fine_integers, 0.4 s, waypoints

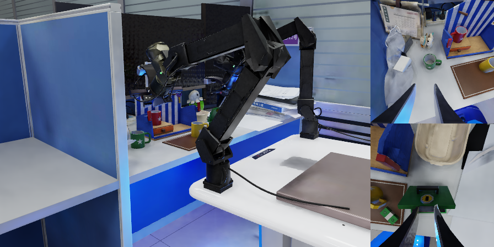R 353 -183 111, 38 4 -92, 12 -99 0, 24. L 306 264 175, 74 -21 -64, -27 -96 -1, 29. Camera -442 910 365, 65 -71 -25, -74 -68 0
35330,-18271,11054,-30539,-1815,-6081,2403,30607,26377,17516,27238,-3828,12704,2898

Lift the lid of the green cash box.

37165,-18090,11300,-31051,-1992,-2989,2248,30607,26366,17536,27221,-3815,12707,3018
